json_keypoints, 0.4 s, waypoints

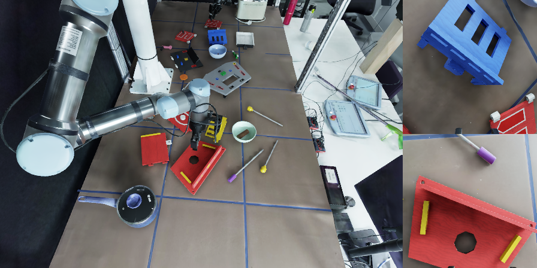R 354 -603 189, -3 -15 -99, -14 -98 15, 64. L 370 618 150, -36 -15 -92, -61 -71 36, 35. Camera 404 -1125 1024, -3 57 -82, 100 7 1
{"right": {"points": [356.8, -584.9, 307.3, 359.5, -561.9, 182.3, 347.7, -643.9, 195.0]}, "left": {"points": [413.7, 636.6, 259.9, 353.3, 598.6, 159.5, 387.0, 637.7, 139.7]}}

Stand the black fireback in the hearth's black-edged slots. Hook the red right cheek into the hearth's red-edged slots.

{"right": {"points": [331.4, -532.2, 295.3, 342.6, -523.5, 170.7, 326.6, -593.5, 185.9]}, "left": {"points": [413.5, 591.6, 243.3, 346.4, 557.6, 147.1, 375.4, 586.2, 127.4]}}
